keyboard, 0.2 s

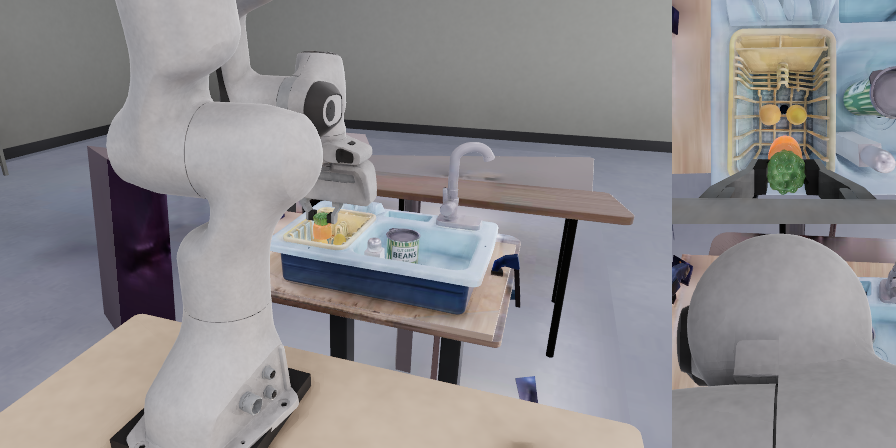R -29 336 884, 0 100 0, 92 1 -40, 28. Camera 467, 0 37 93, 100 1 0

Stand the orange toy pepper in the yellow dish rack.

> f11 x4
